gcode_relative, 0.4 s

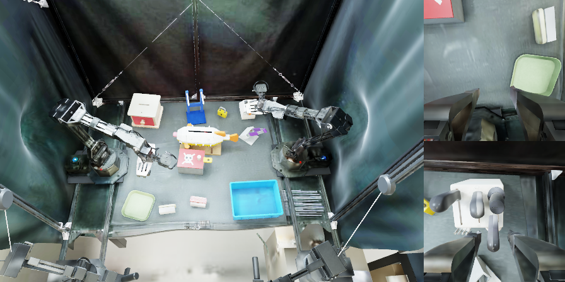R 245 -304 138, 59 3 -80, 6 -100 0, 31. L -101 231 167, 0 -1 -100, -98 18 0, 41. Camera -690 -14 1340, 53 -3 -85, -4 -100 1

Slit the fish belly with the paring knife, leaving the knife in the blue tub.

T1 G91 G1 X5.6 Y1.6 Z-6.8 A0.0 B0.0 C0.0 S29.9
T2 G91 G1 X-1.0 Y-0.5 Z0.0 A0.0 B0.0 C0.0 S40.3
